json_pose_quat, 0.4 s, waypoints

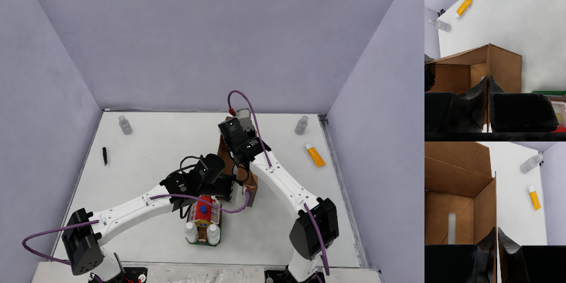R 417 -167 225, 75 -33 -58, -7 -90 42, 3. L 258 -110 221, 19 -83 -52, -83 14 -53, 3. Camera -86 -35 980, 56 2 -83, 2 -100 -1
{"right": {"position": [0.417, -0.167, 0.225], "rotation": [0.211, 0.886, 0.059, 0.408], "gripper": 0.003}, "left": {"position": [0.258, -0.110, 0.221], "rotation": [0.162, 0.464, -0.737, 0.465], "gripper": 0.003}}

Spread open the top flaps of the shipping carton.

{"right": {"position": [0.417, -0.165, 0.225], "rotation": [0.204, 0.888, 0.056, 0.407], "gripper": 0.000}, "left": {"rotation": [0.161, 0.467, -0.736, 0.462], "gripper": 0.000}}
